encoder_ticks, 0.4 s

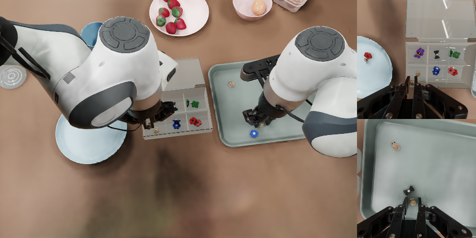R joints 28 24 13 -136 -16 159 46, 359 -176 16, 0 0 -100, 15 -99 0, 27. L joints -28 24 -19 -126 15 147 -59, 375 121 63, -1 1 -100, 1 -100 -1, 14. Camera 110 74 750, 36 -4 -93, -13 -99 -1
2371,2319,2199,504,1865,3859,2568,27,1727,2322,1833,619,2223,3715,1379,14

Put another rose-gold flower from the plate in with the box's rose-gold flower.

2371,2319,2199,504,1865,3859,2568,28,1698,2373,1854,663,2235,3726,1347,0
